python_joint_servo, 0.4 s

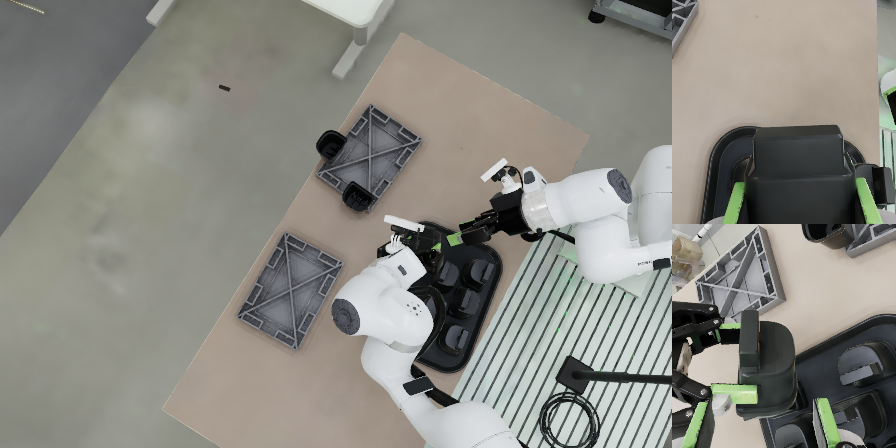R joints 20 -41 25 -156 41 164 37, 375 -77 271, 56 49 -67, -18 -72 -67, 66. L joints -13 -2 -19 -119 -55 120 68, 425 -32 223, -19 -72 -67, -89 -16 43, 64. Camera 465 289 1528, 11 -19 -97, -86 -51 0
right.servo_j([0.353, -0.710, 0.442, -2.729, 0.714, 2.871, 0.649])
right.gripper.move(0.066)
left.servo_j([-0.219, -0.036, -0.337, -2.071, -0.965, 2.092, 1.178])
left.gripper.move(0.064)

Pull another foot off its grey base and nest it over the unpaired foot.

right.servo_j([0.304, -0.725, 0.531, -2.753, 0.699, 2.925, 0.714])
left.servo_j([-0.219, -0.036, -0.336, -2.074, -0.967, 2.095, 1.659])
left.gripper.move(0.023)
